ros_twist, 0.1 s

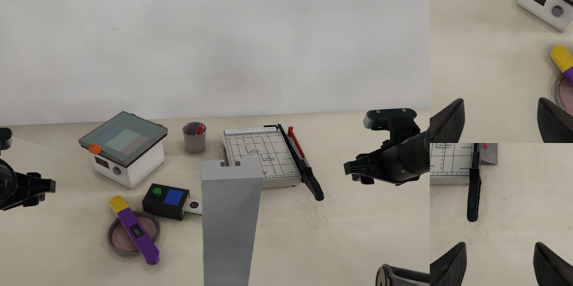R 215 -323 159, 57 1 -82, 0 -100 -1, 55. L 212 330 160, 58 1 -82, 2 -100 0, 59. Camera -227 20 603, 78 -7 -62, -9 -100 0

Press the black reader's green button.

finished: true
